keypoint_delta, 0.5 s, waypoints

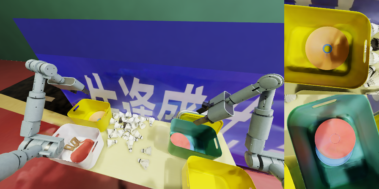R 328 460 345, -34 91 22, 55 1 84, 88. L -432 435 542, 5 86 51, 99 0 -11, 88. Base. Head 0 40. Camera 868, 0 64 76, 100 -1 0

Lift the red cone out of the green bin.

R500500500502500504497500496 B524491507
